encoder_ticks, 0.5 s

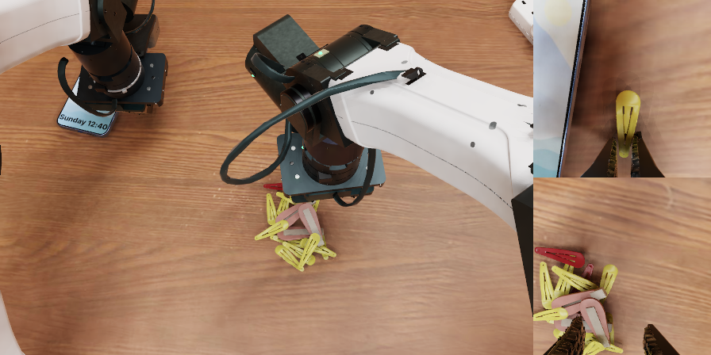R joints 38 107 75 -54 3 29, 293 -35 67, 12 2 -99, 17 -98 0, 36. L joints -4 121 83 -42 -2 -6, 423 209 18, 16 0 -99, 0 -100 0, 8. Camera -6 -24 699, 44 8 -90, 7 -100 -6
2479,3264,2897,1435,2081,2381,36,1997,3422,2990,1566,2030,1983,8

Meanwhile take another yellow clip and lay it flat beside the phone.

2570,3212,2816,1450,2131,2793,36,1997,3422,2990,1566,2030,1983,0
